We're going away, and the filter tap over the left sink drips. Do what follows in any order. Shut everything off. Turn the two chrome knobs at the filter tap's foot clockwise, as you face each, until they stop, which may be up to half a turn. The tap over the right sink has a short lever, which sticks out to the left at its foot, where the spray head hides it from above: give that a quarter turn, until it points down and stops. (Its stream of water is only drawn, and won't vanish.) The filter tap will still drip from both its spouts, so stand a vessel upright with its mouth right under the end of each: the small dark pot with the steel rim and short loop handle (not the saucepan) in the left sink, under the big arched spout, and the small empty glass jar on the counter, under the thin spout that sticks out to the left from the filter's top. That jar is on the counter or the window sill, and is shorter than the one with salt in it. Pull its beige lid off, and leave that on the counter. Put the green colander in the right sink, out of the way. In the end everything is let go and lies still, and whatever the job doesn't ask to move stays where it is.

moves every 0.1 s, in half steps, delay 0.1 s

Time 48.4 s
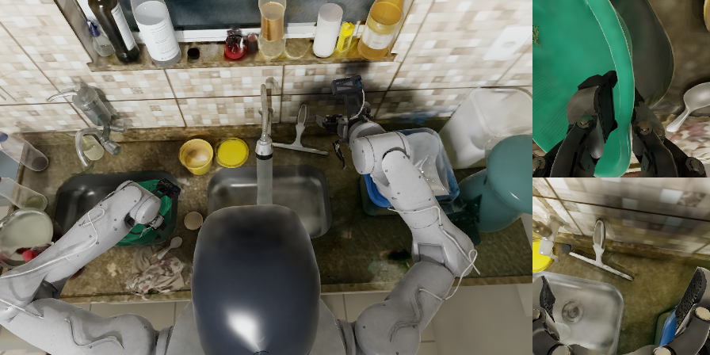C567 R547701383482558579598501521121e604712290 L413772326493600504584508446005e368697263

L498394508504500500495
L500400508
L498424508
L496448508
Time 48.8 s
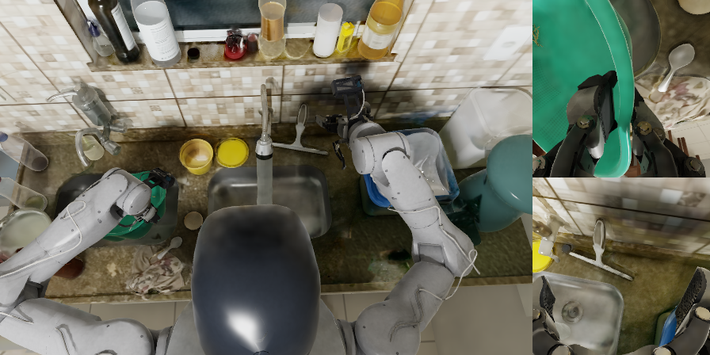C567 R547701383482558579598501521121e604712290 L413754326493600505584508446005e367688263

L496476504
L498490504
hold
hold
